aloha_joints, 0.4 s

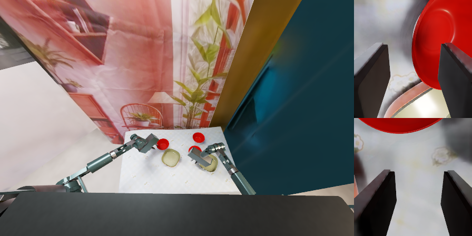R joints -89 90 70 -84 11 74 47, 432 -127 83, 12 22 -97, -45 -85 -25, 30. L joints -102 -81 137 -77 -18 56 -82, 548 192 87, 25 -30 -92, 60 -70 39, 31. Torso joints 28. Base. Camera 109 1 949, 66 1 -75, 1 -100 0
[-1.775, -1.418, 2.399, -1.341, -0.318, 0.974, -1.437, 0.39, -1.546, 1.566, 1.214, -1.461, 0.186, 1.292, 0.813, 0.38, 0.028, 0.000, 0.000, 0.000]

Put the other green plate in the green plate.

[-1.775, -1.418, 2.399, -1.341, -0.318, 0.974, -1.437, 0.37, -1.653, 1.334, 1.344, -1.641, 0.405, 1.336, 0.697, 0.37, 0.028, 0.000, 0.000, 0.000]
